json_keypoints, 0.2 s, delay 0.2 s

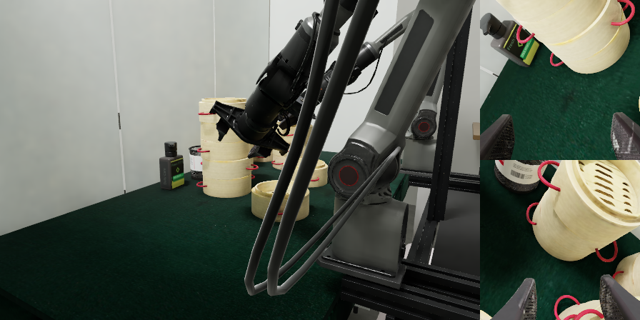R 368 -198 170, 74 21 -64, 55 -73 39, 43. L 286 176 164, 71 -46 -54, -71 -48 -52, 64. Camera -106 773 289, 53 -82 -22, -84 -54 0
{"right": {"points": [279.9, -223.2, 247.3, 350.7, -174.7, 157.7, 385.7, -220.9, 182.5]}, "left": {"points": [200.6, 231.2, 228.1, 256.0, 155.8, 142.2, 315.2, 196.3, 185.7]}}

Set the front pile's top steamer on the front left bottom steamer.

{"right": {"points": [277.6, -245.4, 270.7, 352.1, -211.9, 177.5, 376.2, -265.2, 198.3]}, "left": {"points": [170.8, 252.5, 191.1, 203.9, 161.0, 109.3, 272.9, 197.3, 139.4]}}
